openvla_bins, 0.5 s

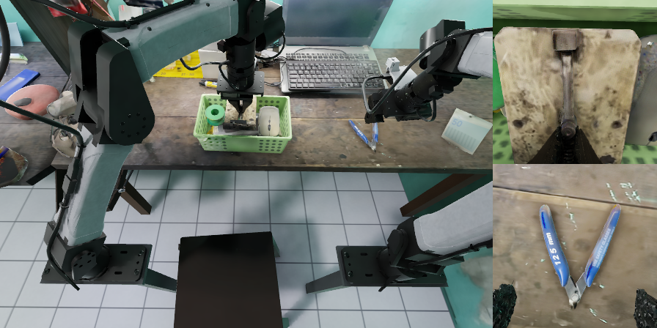R 352 -119 612, -3 23 97, 100 -8 5, 81. L -13 -141 598, -2 47 88, 100 5 -1, 9. Camera 551, 0 -52 -86

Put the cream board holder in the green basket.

128 139 154 129 128 126 223 127 139 144 127 128 128 0
